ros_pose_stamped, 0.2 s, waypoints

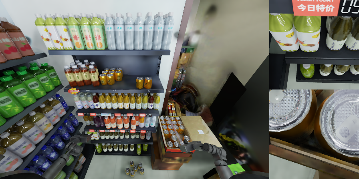R 494 -460 -510, 45 14 -88, 28 -96 -1, 62. L 628 541 -545, 73 1 -68, 1 -100 0, 96. Base. Camera 55 0 450, 83 1 -56, 0 -100 -1
right_pose: {position: {x: 0.4936, y: -0.4604, z: -0.5102}, orientation: {x: -0.961, y: -0.137, z: -0.238, w: 0.041}}
right_gripper: {position: 0.0624}
left_pose: {position: {x: 0.6275, y: 0.5414, z: -0.5453}, orientation: {x: -0.917, y: -0.006, z: -0.399, w: 0.001}}
left_gripper: {position: 0.0959}
base: {forward: 0.0000, left: 0.0000, turn_left: 0.000}

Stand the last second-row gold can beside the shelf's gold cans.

right_pose: {position: {x: 0.5048, y: -0.4554, z: -0.4862}, orientation: {x: -0.961, y: -0.138, z: -0.235, w: 0.041}}
right_gripper: {position: 0.0617}
left_pose: {position: {x: 0.6277, y: 0.5412, z: -0.5451}, orientation: {x: -0.917, y: -0.006, z: -0.400, w: 0.001}}
